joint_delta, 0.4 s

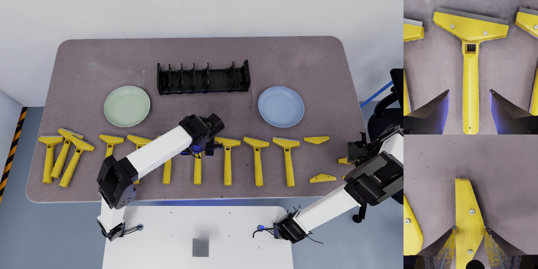R joints -50 122 92 -59 -1 -133, 265 -610 20, 0 1 -100, 99 -11 0, 30. L joints -49 116 98 -70 -4 -48, 268 9 97, 6 0 -100, -1 -100 0, 41. Camera 11 -6 964, 35 0 -94, 1 -100 0

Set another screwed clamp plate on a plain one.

R500500495507500499513 L500500500500500500501
